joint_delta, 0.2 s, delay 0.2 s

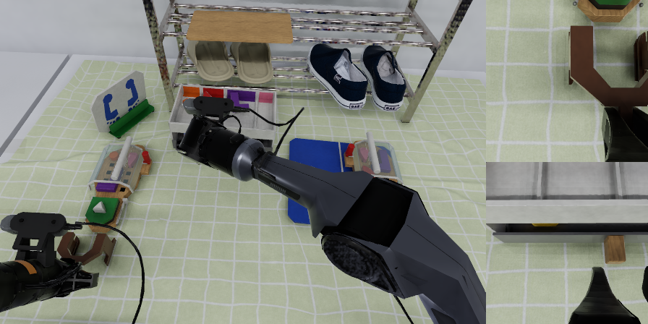R joints 52 138 -119 -37 55 71, 435 84 71, 60 1 -80, -2 -100 -2, 31. L joints 2 47 -11 -3 30 5, 164 305 46, 44 1 -90, 1 -100 0, 10. Camera -20 18 579, 64 1 -77, 5 -100 2

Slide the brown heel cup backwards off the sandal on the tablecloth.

R489520492498488500501 L500500500500500500514
